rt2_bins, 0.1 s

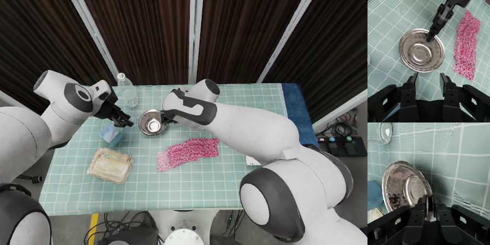R 572 154 40, -12 57 -82, 17 -80 -58, 9. L 514 290 151, 8 -50 -86, -75 -60 28, 35. Camera 212 16 896, 39 6 -92, 12 -99 -1

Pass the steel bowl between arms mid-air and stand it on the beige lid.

0 128 128 128 127 128 128 255 127 128 130 128 132 134 150
